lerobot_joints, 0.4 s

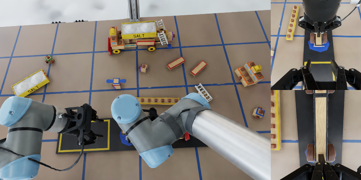R joints 125 -77 118 -132 -90 -235, 333 22 76, 0 2 -100, -100 -1 0, 0. L joints -84 -73 -138 -61 62 95, 330 142 142, 1 -48 -88, -100 -1 0, 54. Camera 197 -27 807, 40 4 -92, -3 -100 -6
{"right_j1.pos": 125.1, "right_j2.pos": -77.4, "right_j3.pos": 117.6, "right_j4.pos": -131.9, "right_j5.pos": -90.4, "right_j6.pos": -235.3, "right_grip.pos": 0, "left_j1.pos": -84.3, "left_j2.pos": -73.4, "left_j3.pos": -138.0, "left_j4.pos": -60.8, "left_j5.pos": 61.8, "left_j6.pos": 95.3, "left_grip.pos": 61}

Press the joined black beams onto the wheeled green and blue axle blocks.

{"right_j1.pos": 125.0, "right_j2.pos": -79.1, "right_j3.pos": 116.5, "right_j4.pos": -128.8, "right_j5.pos": -90.2, "right_j6.pos": -235.3, "right_grip.pos": 46, "left_j1.pos": -84.3, "left_j2.pos": -73.4, "left_j3.pos": -138.0, "left_j4.pos": -60.8, "left_j5.pos": 61.8, "left_j6.pos": 95.3, "left_grip.pos": 61}
